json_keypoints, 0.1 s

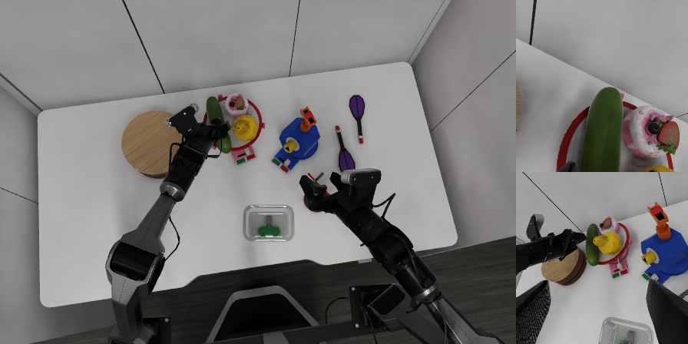R 281 -160 358, 77 39 -51, 11 -86 -50, 74. L 512 70 161, 65 -24 -72, 14 -89 42, 52. Camera 65 2 1257, 27 -3 -96, -13 -99 0
{"right": {"points": [188.0, -206.0, 418.8, 275.5, -118.9, 381.5, 285.6, -200.2, 334.7]}, "left": {"points": [434.0, 98.3, 248.2, 517.0, 37.7, 176.5, 506.6, 101.9, 146.2]}}

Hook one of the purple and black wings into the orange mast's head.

{"right": {"points": [187.9, -206.0, 418.7, 275.3, -118.4, 381.7, 285.6, -200.8, 334.4]}, "left": {"points": [431.6, 99.2, 249.4, 513.3, 38.0, 176.5, 502.4, 103.5, 146.0]}}
